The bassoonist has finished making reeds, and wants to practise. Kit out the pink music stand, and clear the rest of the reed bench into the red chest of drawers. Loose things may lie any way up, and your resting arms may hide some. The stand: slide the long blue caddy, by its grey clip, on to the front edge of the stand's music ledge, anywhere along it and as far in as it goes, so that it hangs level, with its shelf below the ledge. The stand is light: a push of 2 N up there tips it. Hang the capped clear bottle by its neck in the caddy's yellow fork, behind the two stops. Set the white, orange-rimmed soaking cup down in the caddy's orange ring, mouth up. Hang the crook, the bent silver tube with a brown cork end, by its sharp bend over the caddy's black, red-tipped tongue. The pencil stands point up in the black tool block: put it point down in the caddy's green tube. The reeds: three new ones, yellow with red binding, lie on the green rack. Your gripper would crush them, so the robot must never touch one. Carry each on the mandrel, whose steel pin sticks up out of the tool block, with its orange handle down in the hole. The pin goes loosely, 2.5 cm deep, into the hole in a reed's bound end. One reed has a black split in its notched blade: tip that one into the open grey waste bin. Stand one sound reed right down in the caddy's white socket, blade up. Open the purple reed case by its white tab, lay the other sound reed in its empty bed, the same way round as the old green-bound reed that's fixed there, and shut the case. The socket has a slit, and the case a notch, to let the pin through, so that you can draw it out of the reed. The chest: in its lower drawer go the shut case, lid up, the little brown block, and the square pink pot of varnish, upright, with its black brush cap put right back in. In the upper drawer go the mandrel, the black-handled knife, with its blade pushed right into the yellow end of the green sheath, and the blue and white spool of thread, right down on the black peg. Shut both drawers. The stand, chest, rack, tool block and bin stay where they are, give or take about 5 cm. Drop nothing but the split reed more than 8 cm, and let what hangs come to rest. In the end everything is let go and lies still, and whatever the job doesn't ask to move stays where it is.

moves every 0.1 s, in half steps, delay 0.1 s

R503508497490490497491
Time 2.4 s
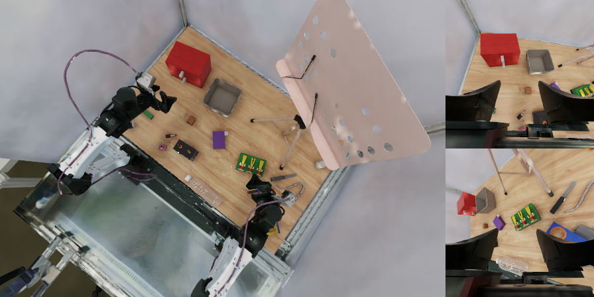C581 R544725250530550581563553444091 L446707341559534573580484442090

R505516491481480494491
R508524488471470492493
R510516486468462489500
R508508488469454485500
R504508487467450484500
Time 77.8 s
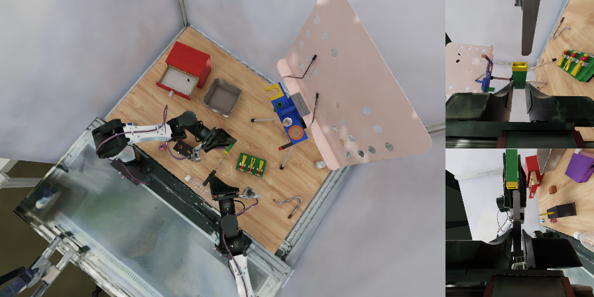C581 R492706257484511598493599488019 L513711284579499439490598486025

R494492498 L501506502
R496496499
R495496496
R497498497
R497498497
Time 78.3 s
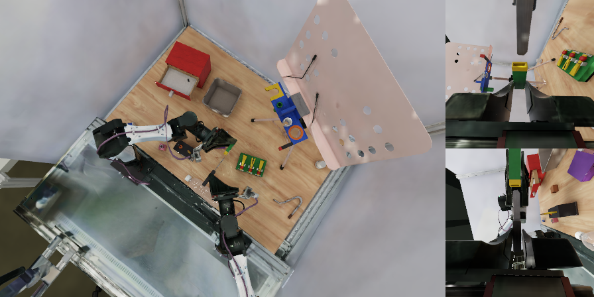C581 R491706257484509598492599489019 L513711284579500439489598486025

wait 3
R497498503499494502490
R497494510499492504490
R500496513499492504490
R504496516
R504490509
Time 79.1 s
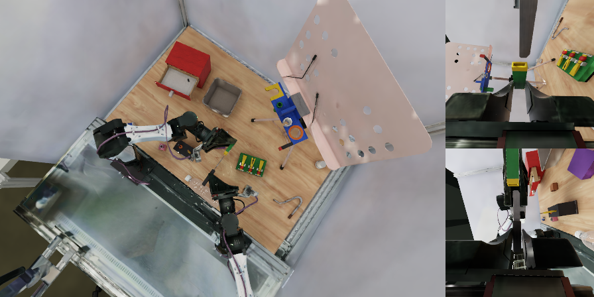C581 R491707258481511598492599487019 L513711284579500439489598486025

R501484504
R501484502
R502484501
R504486501
R503486503
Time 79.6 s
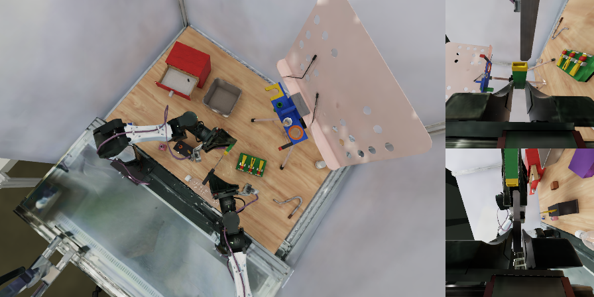C581 R491707258479511597491599487019 L513711284579500439489598486025

R505486504
R505486504
R505486504
R505486504
R505488504
R504488501
R502486501
R500486500
R502486501
R502486501
R500486500
R500488500
R500486500
R502486501
R502488501
R500486500
R502488501
R502488501
R502486501
R502488501
R502488501
R502488501
R502488501
R502488501
R500488500
R500488500
R500488500
R500488500
R500488500
R500488500
R500488500
R500490500
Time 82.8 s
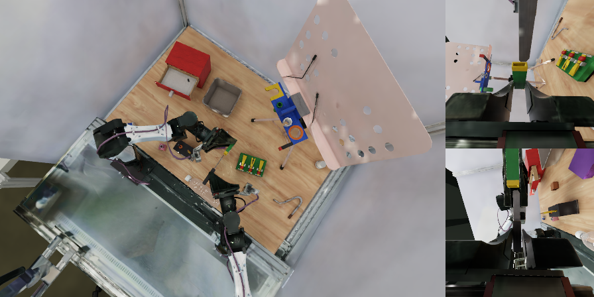C581 R491706259479510597491599488019 L513712284579500439489598486025

R500492500
hold
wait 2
R502498501
R504498501
R504498501
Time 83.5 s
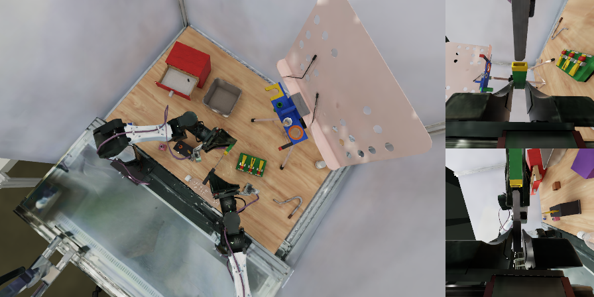C581 R491705259479509597491599489019 L513712284579500439489598486025

hold
hold
hold
hold
R499504502
